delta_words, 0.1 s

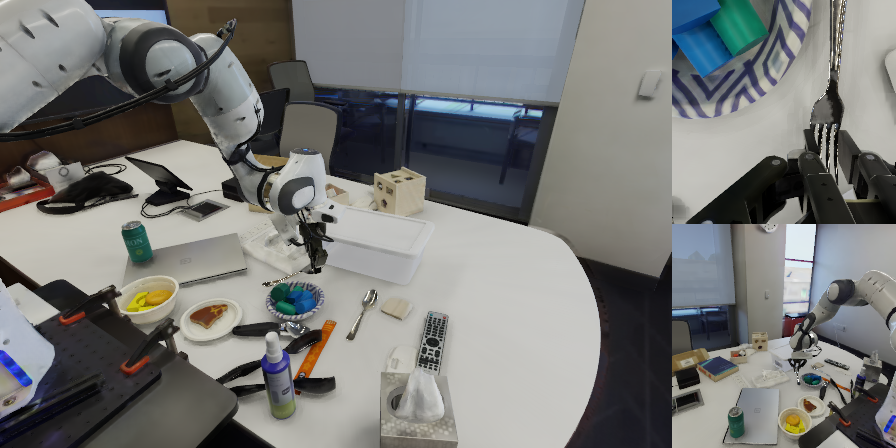R -74 613 875, 1 100 3, -40 -2 91, 21. Camera 659, -1 48 88, 100 3 0

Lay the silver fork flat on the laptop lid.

R left 37 up 50 near 3 tipnear 2 cw 1 tipleft 1 close 21
